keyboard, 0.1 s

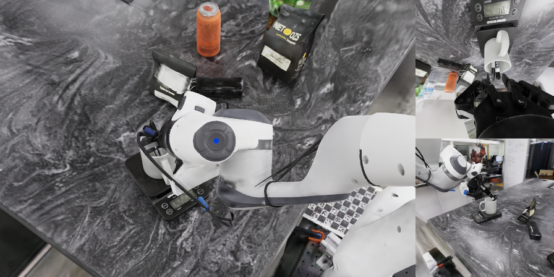R -99 1025 729, -34 75 57, -87 -1 -50, 40. Camera 1186, 0 82 57, 100 0 0

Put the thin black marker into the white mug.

> d3 r17 s5
